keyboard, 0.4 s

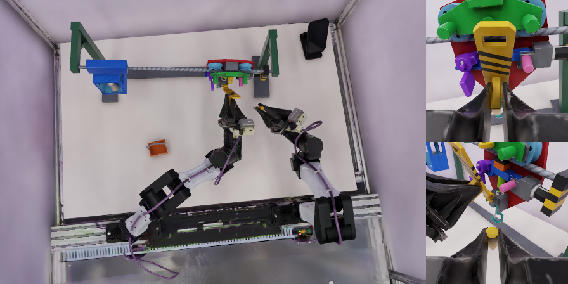R 161 1123 326, -76 -26 59, 62 -1 79, 12. L 61 1109 356, -1 -37 93, 97 22 9, 10. Camera 1391, 1 98 19, 100 -1 0

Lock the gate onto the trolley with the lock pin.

R> x12 L> a4 f3 w2 q1 x10
